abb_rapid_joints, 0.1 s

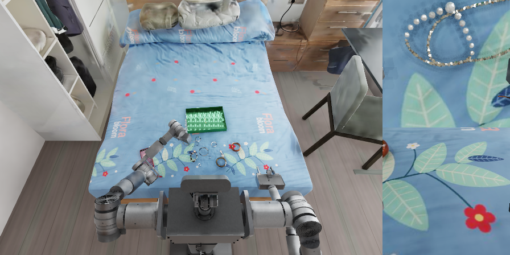R joints 60 -73 -76 -119 28 24 -6, 365 -424 73, 92 -1 -38, -2 -100 -1, 80. L joints -130 -100 136 -70 -22 91 -19, 599 109 44, 16 -18 -97, -50 -87 7, 80. Camera -186 30 1382, 56 2 -83, -1 -100 -2
T_ROB_R: MoveAbsJ [60.1,-73.1,-76.3,-119.1,27.6,24.4,-6.1], vmax, fine, tool0;
T_ROB_R: g_MoveTo 80.0;
T_ROB_L: MoveAbsJ [-130.4,-100.1,135.9,-70.1,-22.4,91.4,-19.4], vmax, fine, tool0;
T_ROB_L: g_MoveTo 80.0;

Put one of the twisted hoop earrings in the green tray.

T_ROB_R: MoveAbsJ [60.3,-72.8,-76.2,-118.9,27.8,24.4,-6.1], vmax, fine, tool0;
T_ROB_L: MoveAbsJ [-134.2,-104.0,143.8,-59.3,-24.2,81.0,-18.9], vmax, fine, tool0;
